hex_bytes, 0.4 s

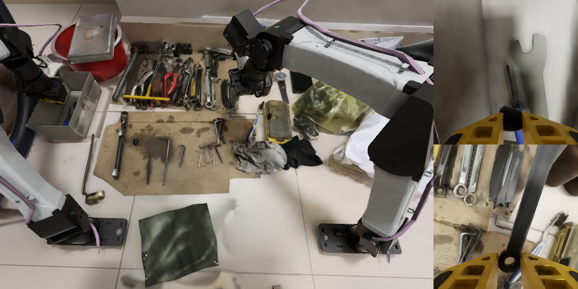R 72 459 419, -11 91 41, 96 -1 27, 17. L -542 531 444, -17 98 13, 98 17 0, 13. Camera 617, -1 89 46, 100 1 0

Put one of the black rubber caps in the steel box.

800800800800800800FFF7AC8458FC8067FD7FFDD6
